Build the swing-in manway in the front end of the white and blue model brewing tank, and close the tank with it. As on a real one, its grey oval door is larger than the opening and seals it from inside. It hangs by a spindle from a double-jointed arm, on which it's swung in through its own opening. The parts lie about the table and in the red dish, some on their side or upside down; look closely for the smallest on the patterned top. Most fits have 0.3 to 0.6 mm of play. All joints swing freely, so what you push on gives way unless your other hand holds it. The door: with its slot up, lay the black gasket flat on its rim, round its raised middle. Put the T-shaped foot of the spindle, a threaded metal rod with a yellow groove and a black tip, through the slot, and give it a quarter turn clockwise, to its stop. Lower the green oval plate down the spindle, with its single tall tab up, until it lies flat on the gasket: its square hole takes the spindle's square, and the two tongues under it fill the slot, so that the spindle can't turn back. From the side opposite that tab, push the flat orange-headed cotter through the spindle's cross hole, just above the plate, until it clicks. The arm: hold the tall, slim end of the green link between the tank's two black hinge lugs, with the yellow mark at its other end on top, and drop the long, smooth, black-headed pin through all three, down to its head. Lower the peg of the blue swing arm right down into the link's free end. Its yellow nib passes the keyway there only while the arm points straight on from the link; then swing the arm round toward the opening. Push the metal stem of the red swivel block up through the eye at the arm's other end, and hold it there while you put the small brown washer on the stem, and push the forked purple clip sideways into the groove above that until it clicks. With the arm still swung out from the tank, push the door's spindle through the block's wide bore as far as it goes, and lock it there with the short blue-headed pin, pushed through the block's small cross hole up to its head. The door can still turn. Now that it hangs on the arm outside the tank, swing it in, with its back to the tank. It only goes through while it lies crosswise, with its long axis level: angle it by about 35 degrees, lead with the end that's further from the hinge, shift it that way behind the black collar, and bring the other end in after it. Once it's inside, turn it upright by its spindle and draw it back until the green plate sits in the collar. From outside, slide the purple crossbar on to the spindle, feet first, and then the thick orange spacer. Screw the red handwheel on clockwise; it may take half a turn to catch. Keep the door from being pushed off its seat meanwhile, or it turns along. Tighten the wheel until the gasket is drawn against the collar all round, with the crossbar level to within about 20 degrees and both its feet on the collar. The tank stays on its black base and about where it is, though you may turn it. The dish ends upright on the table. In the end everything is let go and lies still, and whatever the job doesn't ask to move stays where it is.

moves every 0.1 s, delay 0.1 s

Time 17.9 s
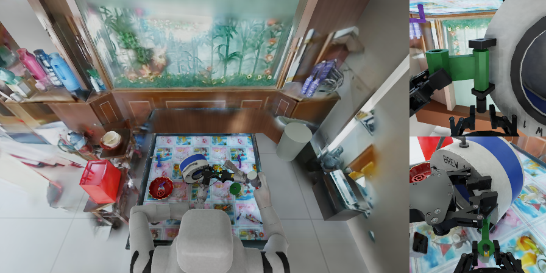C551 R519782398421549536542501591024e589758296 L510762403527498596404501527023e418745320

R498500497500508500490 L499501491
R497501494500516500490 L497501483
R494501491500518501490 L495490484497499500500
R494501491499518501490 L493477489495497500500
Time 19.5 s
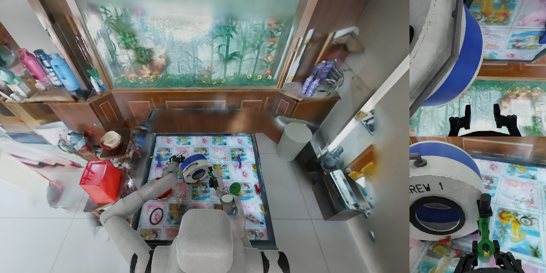C551 R513782393474549583595500530024e555772266 L454758418505559581400507501037e394728313

R498501498499500500508e517500507 L451534518485493500500
R502501500 L454535519487494500500
L459538516488495500500
L462538514489496500500
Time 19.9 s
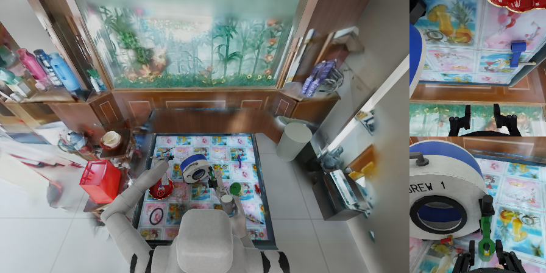C551 R513782392474550583595501530033e559772268 L435772426498574567401505491037e396726315

Re512500506 L468536512490496500500
Re515499507 L471534511491496500500
R502499502 L477529509493498500500
L479526507494498500500
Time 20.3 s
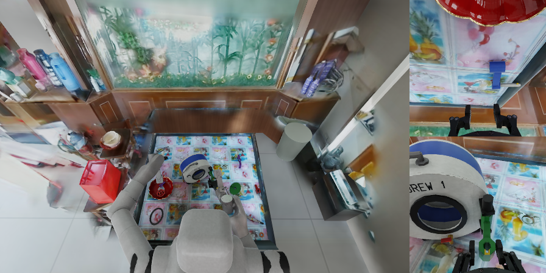C551 R513782392474550583595501530033e562772269 L422787431495582556401504485037e401726320

L484522506495498500500
Re510499504 L488518505496499501500
Re512499505 L493512504
L495509502498499500500
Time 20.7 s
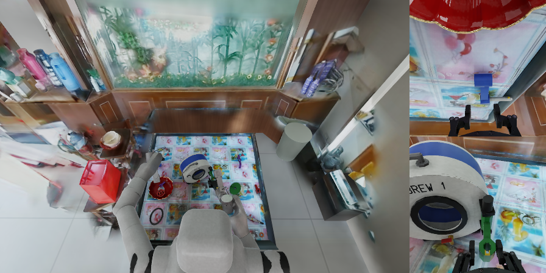C551 R513782392474550583595501530033e564772270 L415795434493586551401502483037e407726324

L498504501
hold
L502499501
L502500500
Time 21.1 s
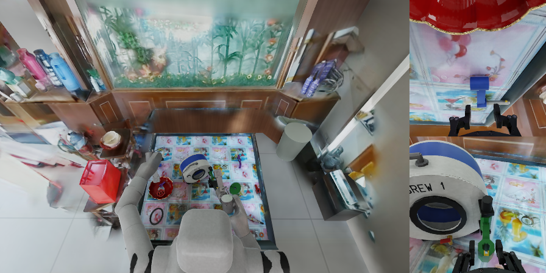C551 R513782392474550583595501530033e565772271 L414797435492586550402502482037e409726325

L502500500
L502500500
L503500500
L502500500
L502509502500501500493
L502517504500501500493
L501519504500501501495
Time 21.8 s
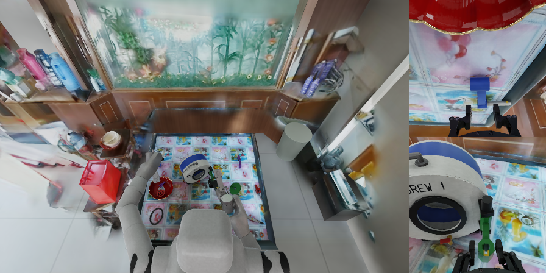C551 R513782392474550583595501530033e565772271 L414799435493586550402502482033e410726326

L501513502
L501510501
L502509502
L502509501
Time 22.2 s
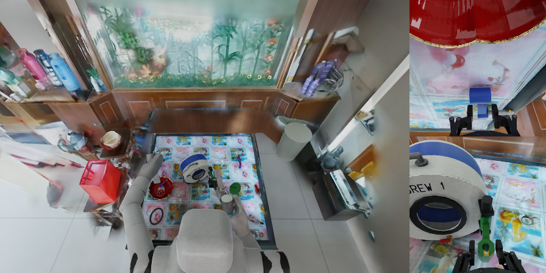C551 R513782392474550583595501530033e565772271 L414804437492586551402501483031e413727328

L502508501
L501508501
L501507501
L501506502500500500492
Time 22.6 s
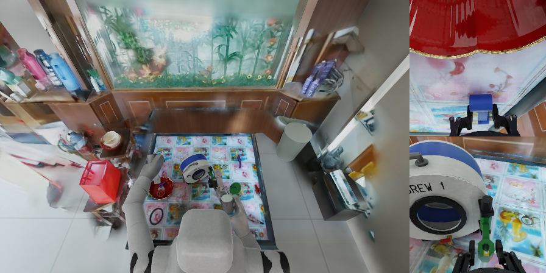C551 R513782392474550583595501530033e565772271 L414806437492586551402502483031e416728329

L501506502500500500492
L502503502500500500492
L502501501499500500495
L503501500
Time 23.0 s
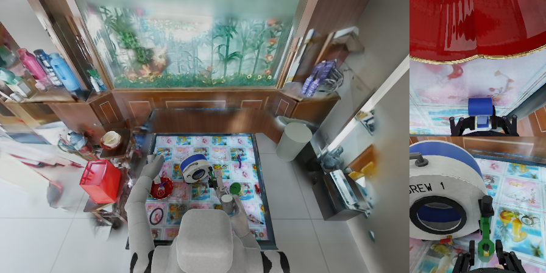C551 R513782392474550583595501530033e565772271 L413808438492586551402501482022e418728330

L503501499
L503501499
L502501499
L501501499500501500481
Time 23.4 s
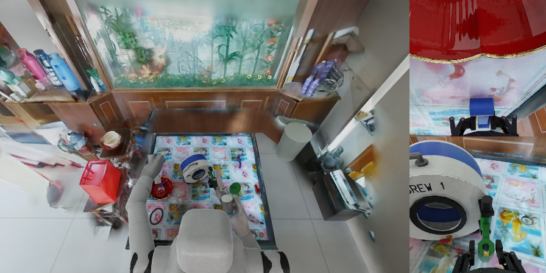C551 R513782392474550583595501530033e565772271 L414808438492586550402501482020e419728330

L501501499500501500481
L502501500500501500485
L502501500500500500485
L501501500500500500485
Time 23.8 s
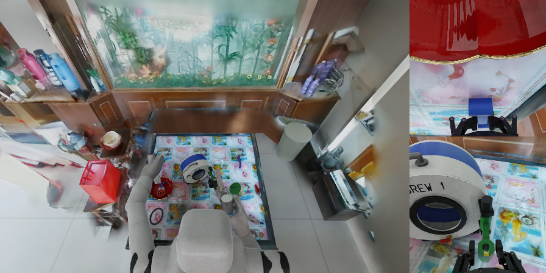C551 R513782392474550583595501530033e565772271 L413808438492586550402501482016e419728330

hold
L502501499
L502501499
L502501500
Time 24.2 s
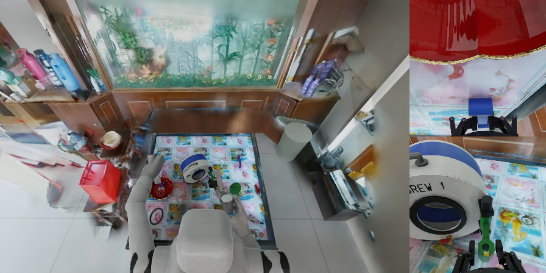C551 R513782392474550583595501530033e565772271 L413808438492586550402501482016e419728330

hold
hold
L502501499
L502501499
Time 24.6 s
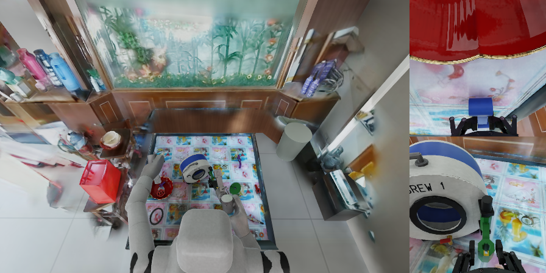C551 R513782392474550583595501530033e565772271 L413808438492586551402501482016e419728330

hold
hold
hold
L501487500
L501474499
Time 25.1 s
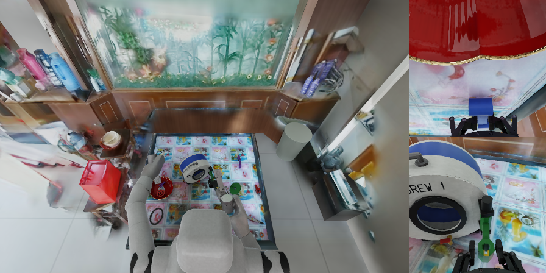C551 R513782392474550583595501530033e565772271 L414808437492586550402501482016e417728329

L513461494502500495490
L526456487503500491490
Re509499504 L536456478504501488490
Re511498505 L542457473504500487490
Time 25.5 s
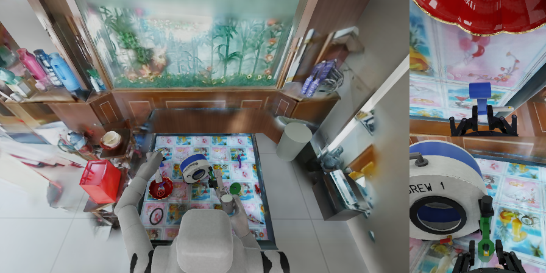C551 R513782392474550583595501530033e566772271 L421794433499586551402510481008e406727323

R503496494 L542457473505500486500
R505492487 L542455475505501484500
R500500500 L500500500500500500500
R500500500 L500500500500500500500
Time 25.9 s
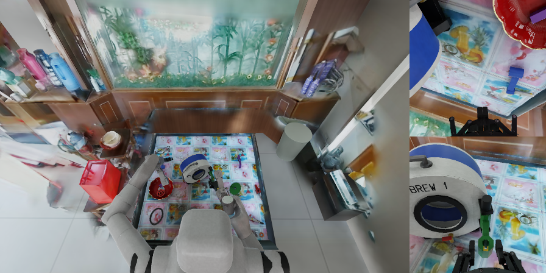C551 R513780391474549583595500530033e569771270 L435779423514582555406528482000e396728314

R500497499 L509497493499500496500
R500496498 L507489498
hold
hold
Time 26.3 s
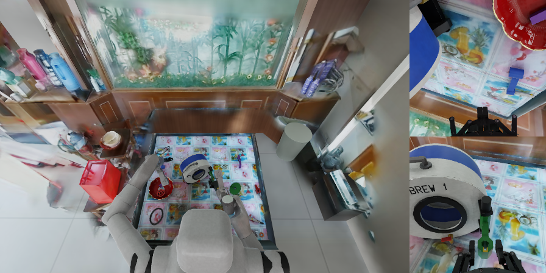C551 R513780391474549583595500530033e569771271 L436779422516583554406530482000e396729315

L499498501
L499498501
L499498501
L499499501
L487511506499499506500
L476524512497499512500
L476531512496500513537
L477529512496501512537
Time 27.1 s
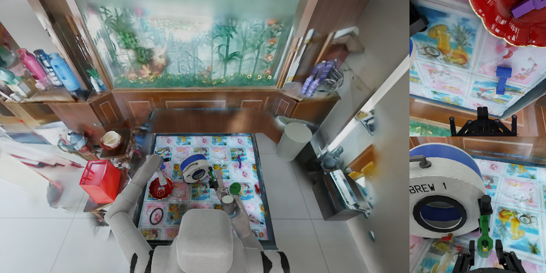C551 R514780390474550583595501530033e568771271 L430785425506585553404519481004e399729317

L480525510497500511529
L483520509497500509510
L490514506498500506500
L492509504499500504500
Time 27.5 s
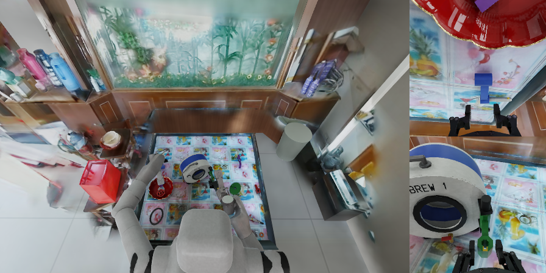C551 R514780390474550583595501530033e568771271 L422794429494587550402504481037e405729322

L497505503
L499501501
hold
hold
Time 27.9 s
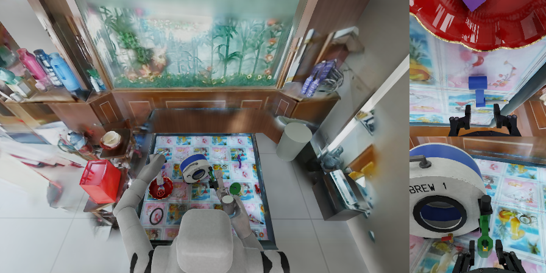C551 R514780390474550583595501530033e568771271 L420796430492587549402501481037e406729323

L501509503500500501493
L500516505500500501493
L500519504500500500495
L499513502
L500511501
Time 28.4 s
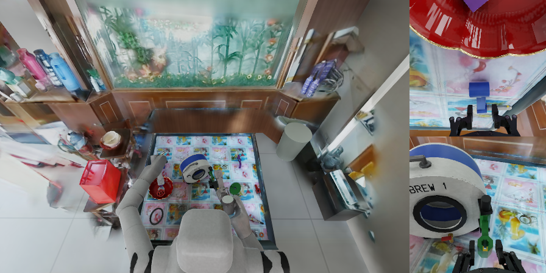C551 R514780390474550583595501530033e568771271 L420801432491586550402501481031e409730324

L500510502
L500511501
L500509501
L500509501
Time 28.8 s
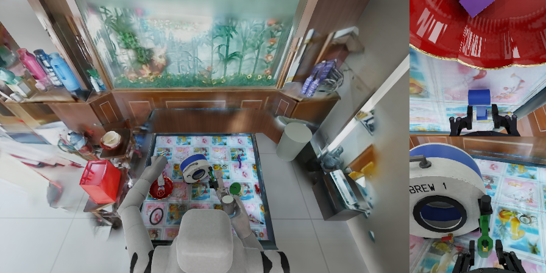C551 R514780390474550583595501530033e568771271 L420805433491586550402501481031e411731325

L500507501
L499506501500500501492
L500506502500500501492
L500505501500500500492
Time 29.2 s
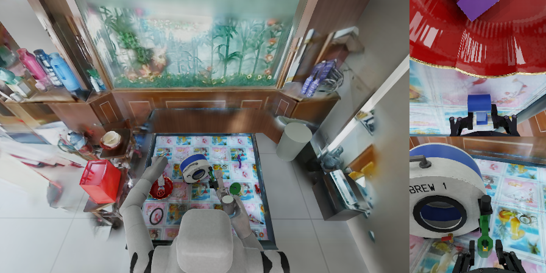C551 R514780390474550583595501530033e568771271 L420807433491586550402501481026e412731326

L500502500
hold
hold
hold
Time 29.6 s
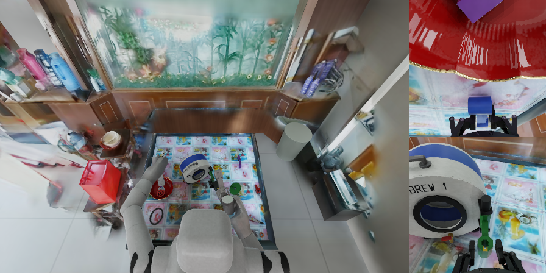C551 R514780390474550583595501530033e568771271 L420807434491586550402501481021e413731326

hold
L500501500500500500480
L500501500500500500480
L500501500500500500485
L500500500500500500485
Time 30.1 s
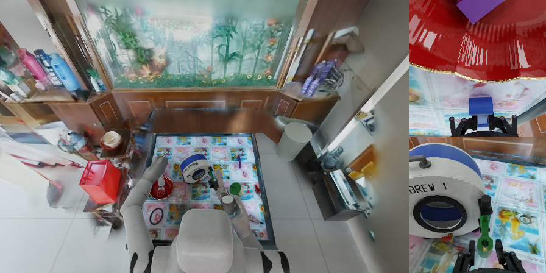C551 R514780390474550583595501530033e568771271 L420808434491586550402501481016e413731326

L500500500499500500485
hold
hold
hold
hold
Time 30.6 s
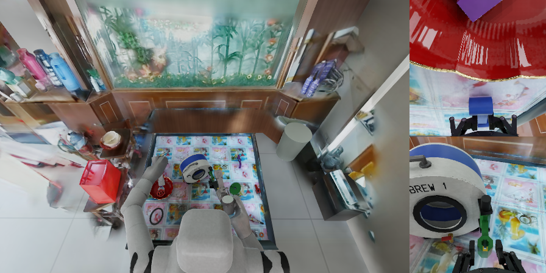C551 R514780390474550583595501530033e568771271 L420808434491586550402501480016e413731326

L500488500
L501475499
L512462495503500496490
L524458489504500492490
Re507499503 L533459481504500489490
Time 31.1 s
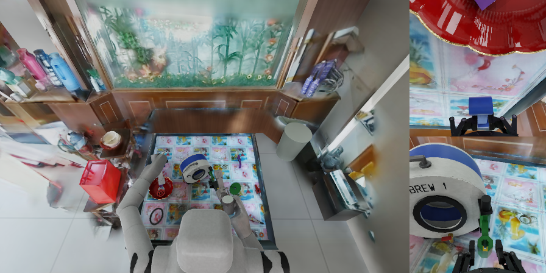C551 R514780390474550583595501530033e569771271 L423798431493586550402504480016e408730324

Re508498504 L538459476504500487490
R501499501 L539457475505500485490
R501498501 L538455476506500484490
R503494494 L536452479506500484490
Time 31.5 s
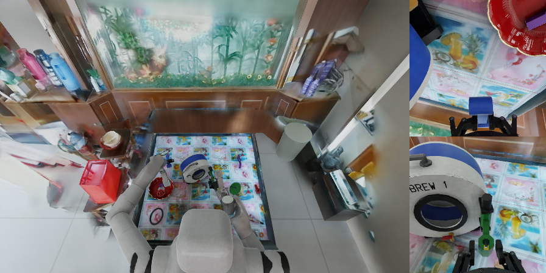C551 R513780390474550583595501530033e570771271 L439781421511584554405525480016e398730316

R506491487 L536450481506500484490
R512494481501498500500 L536449483506499484490
R518498478500496499500 L537450484506499483490
R533507473500491498500 L540453483506500482490
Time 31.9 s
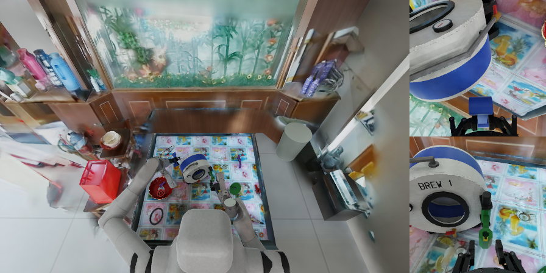C551 R515777384471549582595501532033e576769266 L454762412530575559414548482016e392730310

R544513468500486499500e575468469 L542456481507500482490
R556520465500485497500e582453465 L545461478507500481490
R557522463500484496500 L548465474507500481490
R556525462499483495500 L550472472506500480490
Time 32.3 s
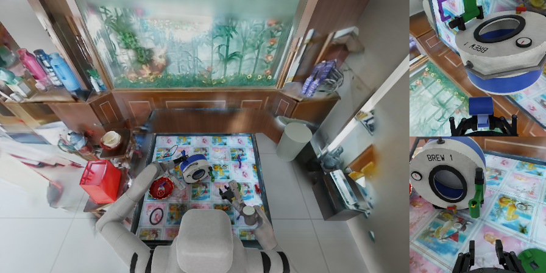C551 R530780371454546576586502551033e600757254 L472745404548559565431571486016e391732306

R556526461499483496500 L552476469506501479490
R557526461499484496500 L554483467506501478490e511531487
R556527460498484496500 L555487466506501477490e516537487
R553525462498484497500 L551507469505501477490
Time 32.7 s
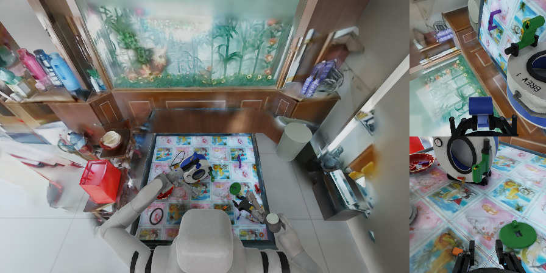C551 R550786356437546563570500571033e618734244 L492735392563535570457590493016e393741301

R550523465498485497500e508477493 L545524473504501479490
R545520470498488497500e504487496 L536540478500501483490
R540517475499490498500 L529541483500500486490
R534514478500490499500 L521538489500499489490
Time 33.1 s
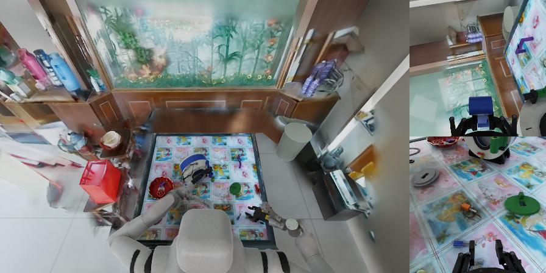C551 R567793342426548547553499585033e621725241 L509743382570511570484599500016e399754293

R531511482500491499500 L519535489499500490490
R526509486500493499500 L514527493500500492490
R521507489500494499500 L511524494500500495490
R514505493500496499500 L508517496500500496490
